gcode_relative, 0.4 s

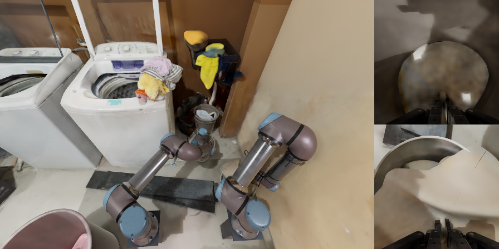R 353 -458 264, 0 0 -100, 100 -4 0, 9. L 682 -146 121, -8 -3 -100, -24 -97 5, 9. Camera -122 58 1420, 68 -4 -73, -5 -100 1

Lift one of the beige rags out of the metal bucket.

T1 G91 G1 X0.0 Y0.0 Z0.0 A0.0 B0.0 C0.0 S0.1
T2 G91 G1 X-0.2 Y0.2 Z105.0 A0.0 B0.0 C0.0 S0.1
